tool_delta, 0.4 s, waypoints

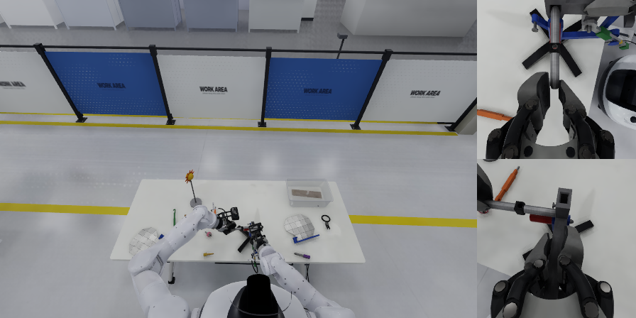R 93 1157 568, -29 48 83, 94 0 33, 19. L -23 1156 591, 66 74 13, 20 -1 -98, 11. Camera 1323, 0 71 70, 100 0 0

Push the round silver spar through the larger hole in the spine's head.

R500500500500500500487 L507501508500500500495
